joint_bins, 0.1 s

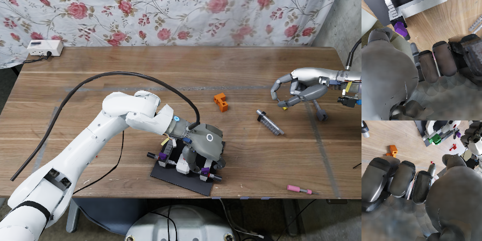R joints -40 -69 -14 -81 30 26 62, 492 -284 263, -32 66 -68, -95 -22 23, 20, tips -49 -139 237, -47 -166 236, -18 -133 140, 0 -134 138, 15 -145 126. L joints 22 23 42 -92 40 -64 -44, 352 -79 119, 3 -4 -100, 15 -99 4, 42, tips -65 139 221, -66 192 221, -27 150 121, -12 153 121, 8 162 108. Camera 32 1 866, 55 -1 -84, -1 -100 0

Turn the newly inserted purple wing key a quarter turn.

128 128 128 128 128 128 128 60 128 128 128 128 128 128 128 128 128 128 128 128 128 128 128 126 130 132 129 132 130 137 113 128 128 128 128 128 128 128 128 128 128 128 128 128 128 128
